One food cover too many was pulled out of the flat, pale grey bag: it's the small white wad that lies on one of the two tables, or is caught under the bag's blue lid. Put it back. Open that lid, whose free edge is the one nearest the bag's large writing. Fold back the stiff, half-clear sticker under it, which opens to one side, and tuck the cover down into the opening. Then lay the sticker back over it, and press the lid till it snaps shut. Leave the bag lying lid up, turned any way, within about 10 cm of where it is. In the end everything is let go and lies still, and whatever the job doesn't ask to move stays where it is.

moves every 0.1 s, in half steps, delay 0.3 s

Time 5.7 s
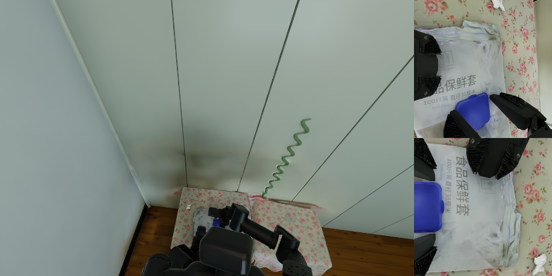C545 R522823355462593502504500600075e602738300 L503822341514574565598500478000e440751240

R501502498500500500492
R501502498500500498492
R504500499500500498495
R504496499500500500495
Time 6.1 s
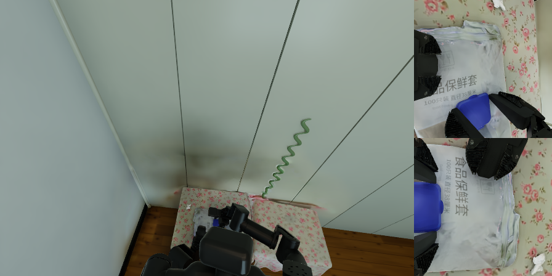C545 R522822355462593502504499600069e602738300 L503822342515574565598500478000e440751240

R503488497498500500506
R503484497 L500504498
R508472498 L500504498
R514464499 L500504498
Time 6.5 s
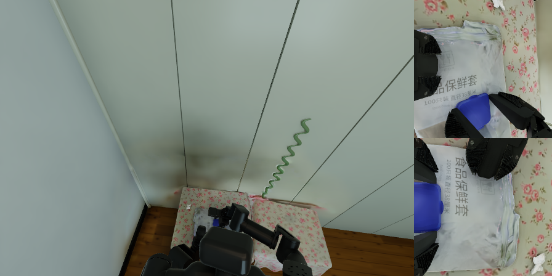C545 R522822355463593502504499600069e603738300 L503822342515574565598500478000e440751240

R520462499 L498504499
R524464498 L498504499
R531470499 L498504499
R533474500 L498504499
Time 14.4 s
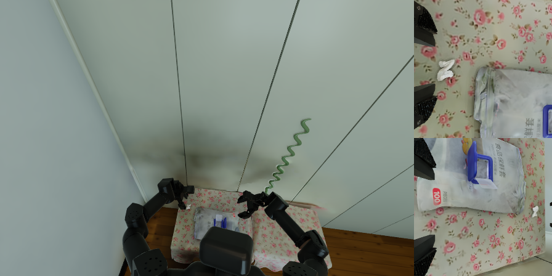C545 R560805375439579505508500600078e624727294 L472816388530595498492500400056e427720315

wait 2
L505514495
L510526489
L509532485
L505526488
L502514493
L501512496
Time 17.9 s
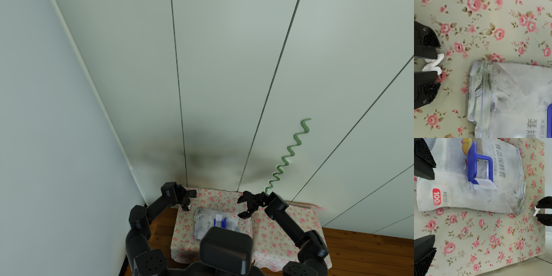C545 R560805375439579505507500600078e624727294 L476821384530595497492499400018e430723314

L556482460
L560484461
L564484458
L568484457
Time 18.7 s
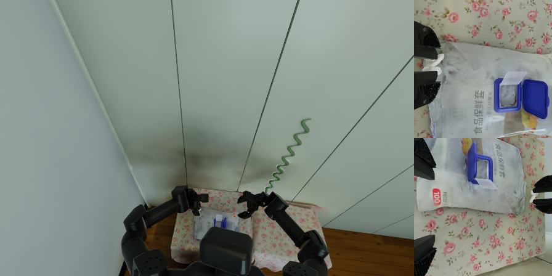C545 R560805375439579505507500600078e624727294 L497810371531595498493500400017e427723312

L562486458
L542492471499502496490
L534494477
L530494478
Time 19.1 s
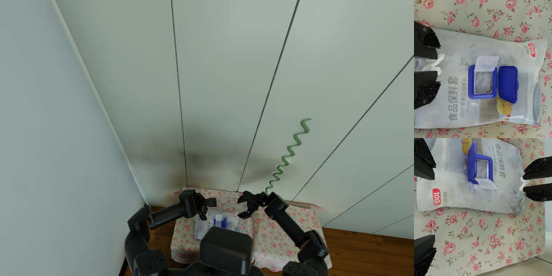C545 R560805375439579505507500600078e624727294 L509807363532595498494500400017e430726312

L536490477
L528494481
L523496484
L519496485
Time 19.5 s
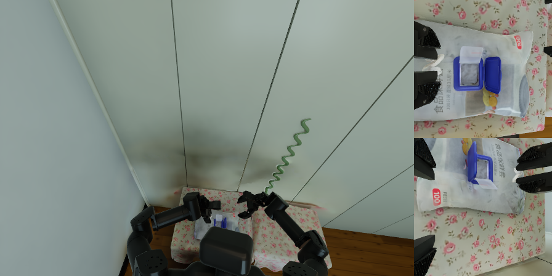C545 R560805375439579505507500600078e624727294 L514806360533594498493500400017e432727313

L517496486
L516498488
L516498488
L516496488
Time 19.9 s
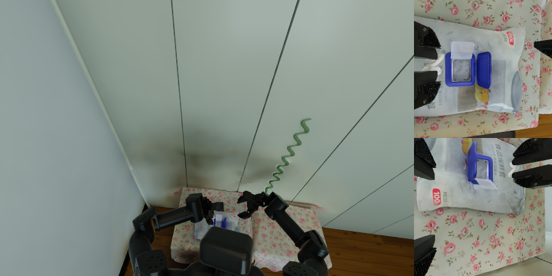C545 R560805375439579505507500600078e624727294 L519805357533594498493500400017e434728313

L514498488
L510500491
L507500494
L505498497
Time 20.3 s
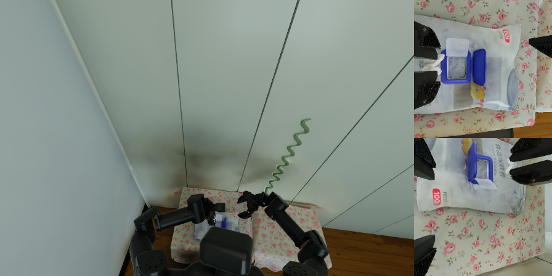C545 R560805375439579505507500600078e624727294 L521805356533594498493500400017e436728313

L503498497
L503500497
L503500497
hold
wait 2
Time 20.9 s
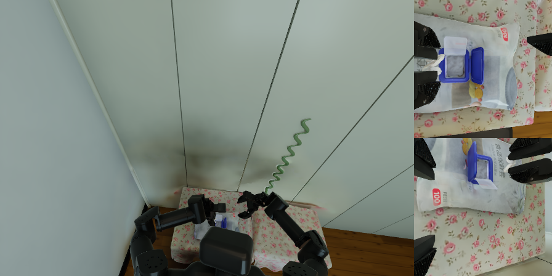C545 R560805375439579505507500600078e624727294 L522805355534594498493500400017e436729313

L516518498
L530534497
L523528494
L517526496
L519528502
L517526496
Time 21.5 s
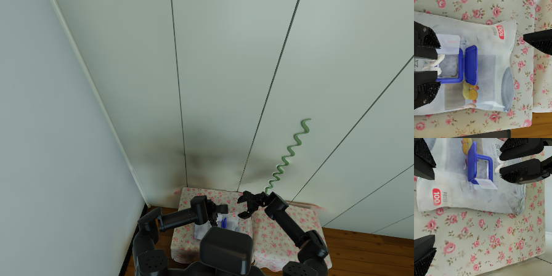C545 R560805375439579505507500600078e624727294 L525808355534594498493500400017e439730314

L510524498
L504522501
L502522500
L502516500
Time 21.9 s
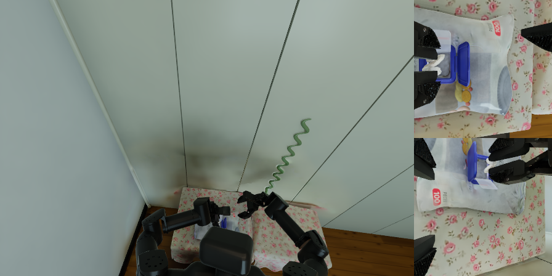C545 R560805375439579505507500600078e624727294 L529813354534594497493500400017e443733313

L500514498
L498514500
L498516500
L498516500
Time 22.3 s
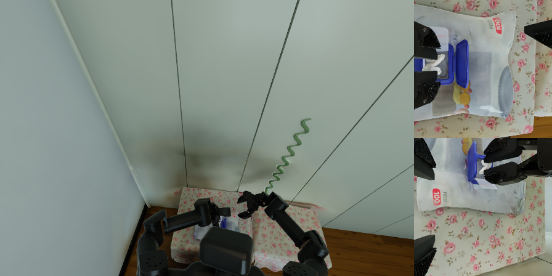C545 R560805375439579505507500600078e624727294 L530816354534594497493500400017e445734313

L498510500
L498506500
hold
hold
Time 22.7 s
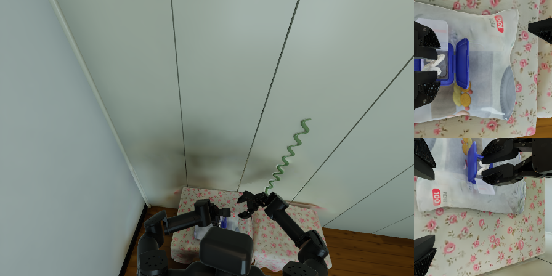C545 R560805375439579505507500600078e624727294 L530819354534594497493500400017e445734312

hold
hold
hold
hold
hold
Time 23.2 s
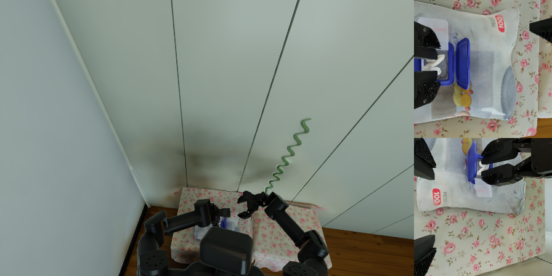C545 R560805375439579505507500600078e624727294 L530819354534594497493500400017e445734312

L500500500500500500514
L500498498500500500514
L500498498500500500512
L500496498500500500505
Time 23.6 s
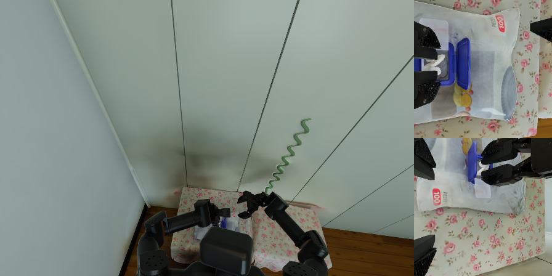C545 R560805375439579505507500600078e624727294 L530819354534594497493500400017e445734312

L498480499
L496464499
L489460505494498491500
L482464509486498485500
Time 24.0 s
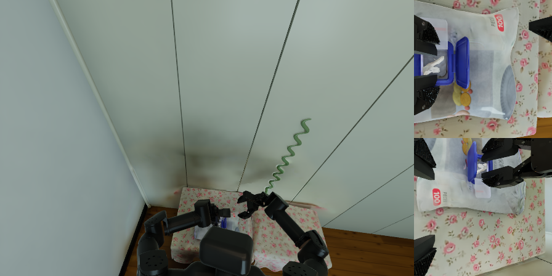C545 R560805375439579505507500600078e624727294 L530818353534594497493500400029e445734312

L468472514484498483500
L468476514483498481500
L476488512489496490500
L491496506
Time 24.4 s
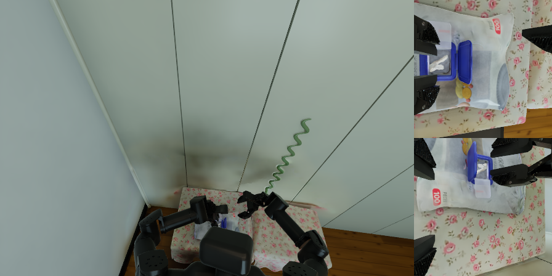C545 R560805375439579505507500600078e624727294 L528811353540591491492493401029e440732312

L501498498
hold
hold
hold
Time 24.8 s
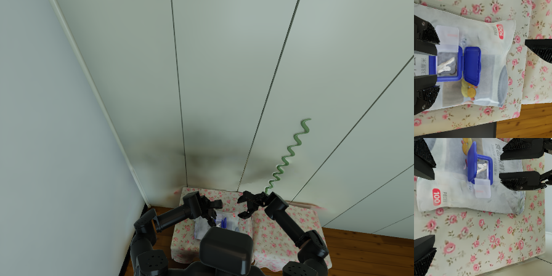C545 R560805375439579505507500600078e624727294 L524809355546588486493488401029e436731312

L513500518500500498533
L525504535500500500533
L534502545502500500525
L534504545502502500510
L521530534
L512552524
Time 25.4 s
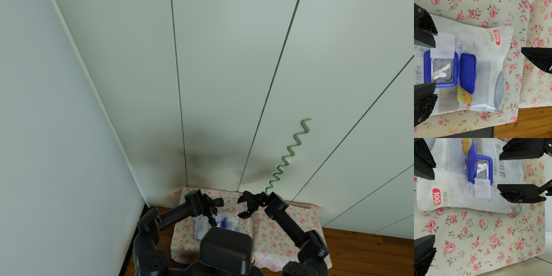C545 R560805375439579505507500600078e624727294 L526810358546588486494487401052e439731313

L502556508
L501548498
L499526488
L500508482
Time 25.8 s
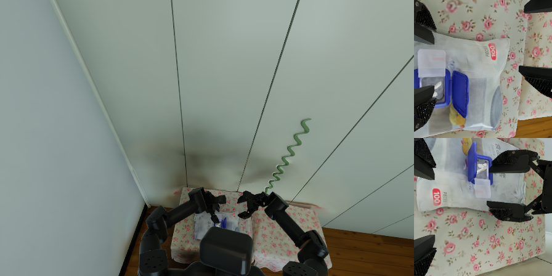C545 R560805375439579505507500600078e624727294 L531817366546588486493488401061e449731316

L499492480
L498480482
L496474484
L498472484
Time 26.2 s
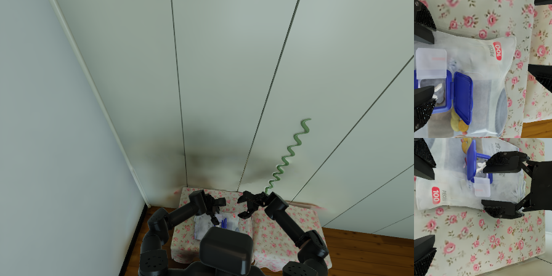C545 R560805375439579505507500600078e624727294 L532820364546588486493488401062e450733315

L497474480
L498478476
L498484474
L498486474
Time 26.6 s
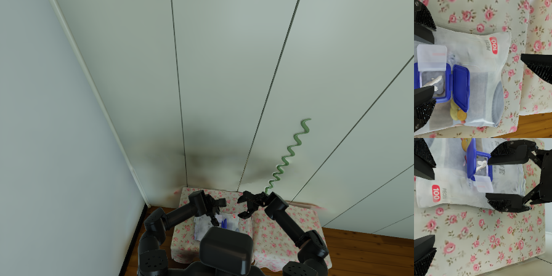C545 R560805375439579505507500600078e624727294 L531815360546588486493488401062e446732314

L497488472
L497492470
L495506464
L496518458
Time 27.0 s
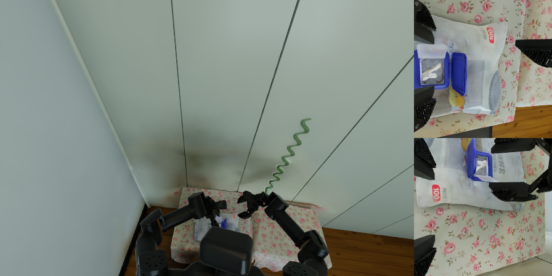C545 R560805375439579505507500600078e624727294 L531812355546588486493488401062e442733312

L495534454
L495544454
L496498474
L497448497
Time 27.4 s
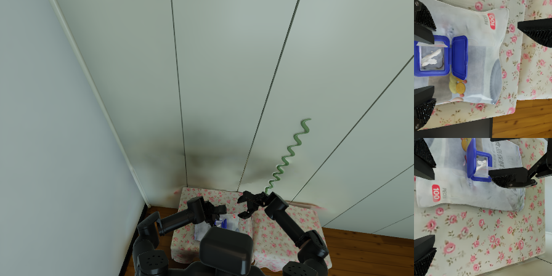C545 R560805375439579505507500600078e624727294 L530814348546588486493488401062e439734309

L500436541
L495450565
L495474547
L502488518
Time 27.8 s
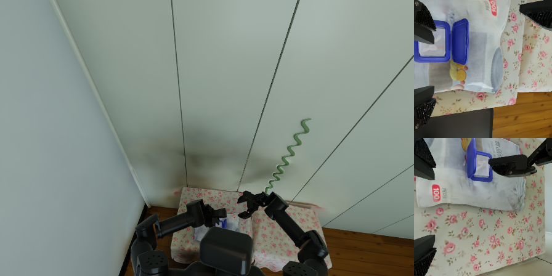C545 R560805375439579505507500600078e624727294 L530811344546588485492487401062e437735308

hold
hold
hold
hold
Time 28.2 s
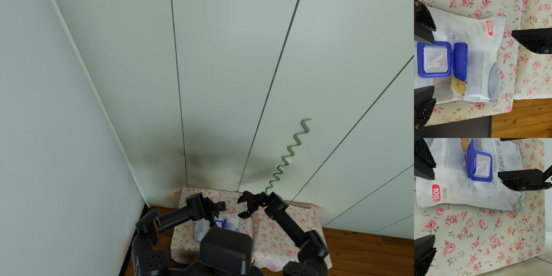C545 R560805375439579505507500600078e624727294 L529807351546588486493488401062e438732312

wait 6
L530478503500500500460
L559458506500500500460
L577464504500500498460
L572486501500498500463
L553496499500498502476
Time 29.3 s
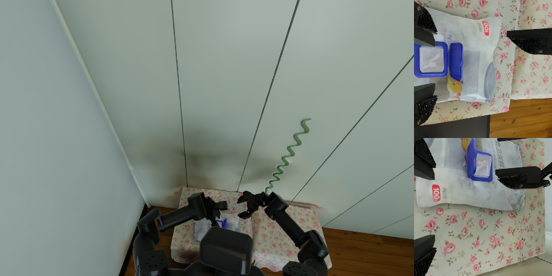C545 R560805375439579505507500600078e624727294 L533804351546588486493488401046e441731313

L537514499500500500488
L523534503
L496538501
L473530498
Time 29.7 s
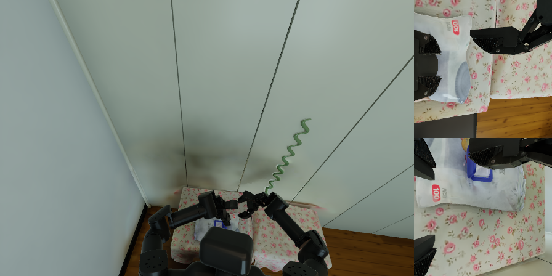C545 R560805375439579505507500600078e624727294 L546801351546587486493487401000e451732317

L446520505
L434510506
L435510506
L441516504
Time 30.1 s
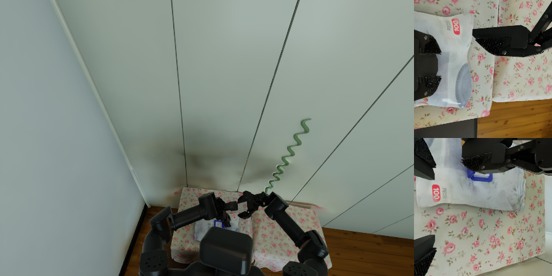C545 R560805375439579505507500600078e624727294 L545807351547587485493487401000e451733315

L449526500
L457528502
L469524501
L476522502
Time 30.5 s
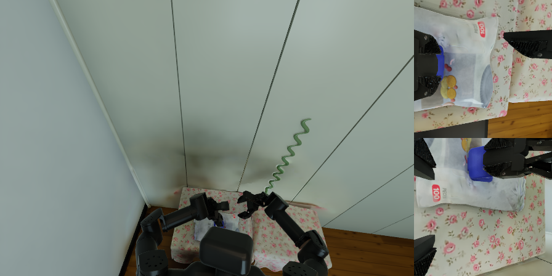C545 R560805375439579505507500600078e624727294 L533809352546587486493488401000e442732313

L480522501
L478522501
L480518501
L480518501
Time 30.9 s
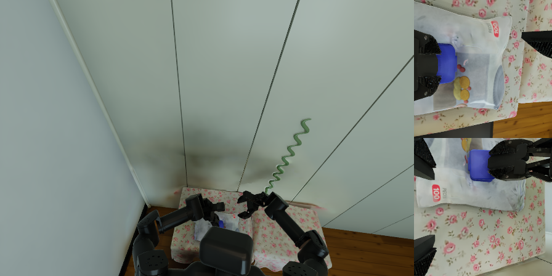C545 R560805375439579505507500600078e624727294 L528813353547587485493487401000e439733311

L484518502
L490518500
L492518502
L496514501
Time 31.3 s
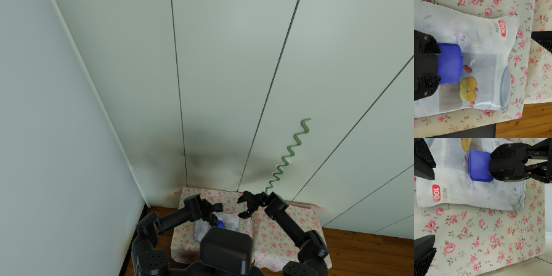C545 R560805375439579505507500600078e624727294 L526816353547587485493487401000e438733310

L494514499
L493512498
L491512498
L491512498
